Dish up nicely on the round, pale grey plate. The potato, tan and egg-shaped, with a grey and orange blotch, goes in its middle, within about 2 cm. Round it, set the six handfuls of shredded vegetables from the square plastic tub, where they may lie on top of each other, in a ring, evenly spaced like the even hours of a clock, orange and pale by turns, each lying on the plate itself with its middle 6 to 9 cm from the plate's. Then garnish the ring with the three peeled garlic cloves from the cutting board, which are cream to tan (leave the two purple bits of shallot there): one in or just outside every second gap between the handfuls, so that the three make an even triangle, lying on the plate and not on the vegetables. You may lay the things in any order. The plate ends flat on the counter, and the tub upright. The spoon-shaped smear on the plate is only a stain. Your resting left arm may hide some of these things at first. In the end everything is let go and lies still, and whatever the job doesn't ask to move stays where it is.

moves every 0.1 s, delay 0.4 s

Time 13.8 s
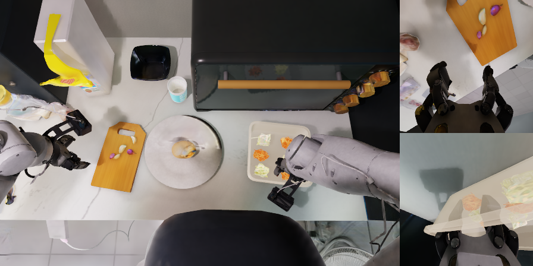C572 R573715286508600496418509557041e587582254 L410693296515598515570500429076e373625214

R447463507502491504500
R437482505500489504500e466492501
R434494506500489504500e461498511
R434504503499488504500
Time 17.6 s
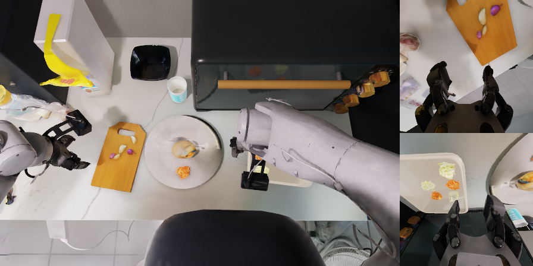C572 R539690301504600503400504509058e574575251 L410693296515598515570500429076e373625214

R536513507502501498500
R517511502
R506504501
hold
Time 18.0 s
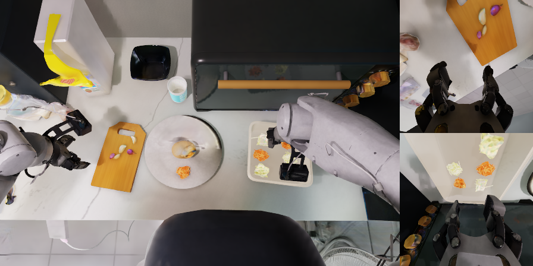C572 R565688308512599510401511509058e582574246 L410693296515598515570500429076e373625214

hold
hold
hold
R502514501501501500506
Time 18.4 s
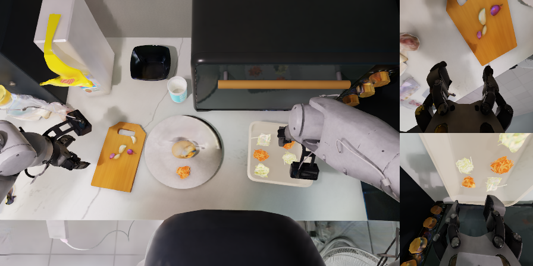C572 R572691310514598511401513509058e585576248 L410693296515598515570500429076e373625214

R503527502501501501506
R504540499
R505545501499501501500
R505539501
R504531501
R502520501
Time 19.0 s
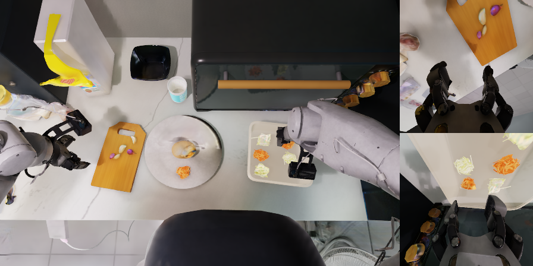C572 R573698311513598513401512510063e585578251 L410693296515598515570500429076e373625214

R502513500
R501507501500500500495
R500504501501500500495
R500501500501500500494
